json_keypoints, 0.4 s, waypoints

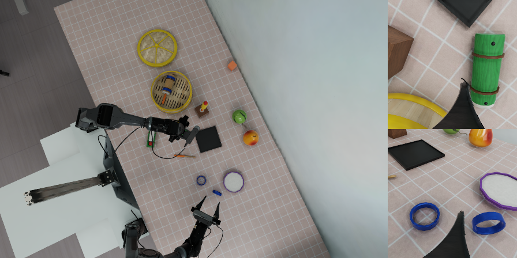R 396 -320 91, 73 55 -41, 64 -76 11, 65. L 408 60 75, 15 2 -99, -84 -52 -14, 53. Camera 407 -88 1199, 5 11 -99, 91 -42 0
{"right": {"points": [308.7, -386.2, 140.0, 368.7, -287.6, 86.2, 423.2, -352.2, 95.9]}, "left": {"points": [390.9, 57.3, 194.1, 377.6, 41.4, 70.5, 439.0, 79.0, 80.4]}}

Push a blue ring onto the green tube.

{"right": {"points": [314.0, -419.1, 94.5, 366.4, -314.1, 45.0, 423.4, -377.6, 44.1]}, "left": {"points": [388.6, 55.0, 191.5, 373.1, 41.3, 67.7, 436.1, 78.6, 77.7]}}
